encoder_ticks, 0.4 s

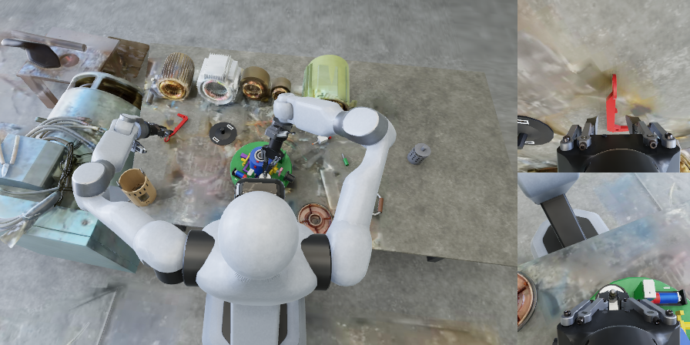R joints 47 75 -104 74 50 28 -72, 418 -24 163, -44 24 -87, 49 87 0, 12. L joints -12 -36 69 -49 108 -18 -33, 686 432 63, 56 -30 -77, 46 89 -1, 42. Camera -170 2 1291, 46 0 -89, 2 -100 1
2584,2901,864,2895,2620,2367,1229,12,1914,1642,2838,1493,3274,1843,1670,42

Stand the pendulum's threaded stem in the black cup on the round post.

2572,2914,865,2876,2610,2399,1222,0,1914,1642,2838,1493,3274,1843,1670,42
